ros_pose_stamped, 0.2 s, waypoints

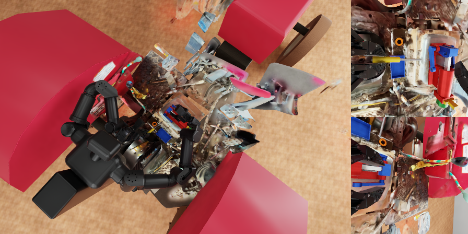R 519 -108 230, 2 70 -72, 100 3 6, 54. L 258 -70 189, 38 -29 -88, -14 -96 25, 16. Camera 324 -289 1586, 12 10 -99, 66 -76 0
right_pose: {position: {x: 0.5187, y: -0.1082, z: 0.2303}, orientation: {x: -0.636, y: -0.674, z: -0.282, w: 0.250}}
right_gripper: {position: 0.0536}
left_pose: {position: {x: 0.2579, y: -0.0698, z: 0.1891}, orientation: {x: 0.969, y: -0.043, z: 0.201, w: 0.138}}
left_gripper: {position: 0.0160}

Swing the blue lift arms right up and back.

right_pose: {position: {x: 0.5115, y: -0.1091, z: 0.2223}, orientation: {x: -0.645, y: -0.653, z: -0.293, w: 0.268}}
right_gripper: {position: 0.0539}
left_pose: {position: {x: 0.2576, y: -0.0702, z: 0.1887}, orientation: {x: 0.969, y: -0.045, z: 0.201, w: 0.138}}
left_gripper: {position: 0.0000}
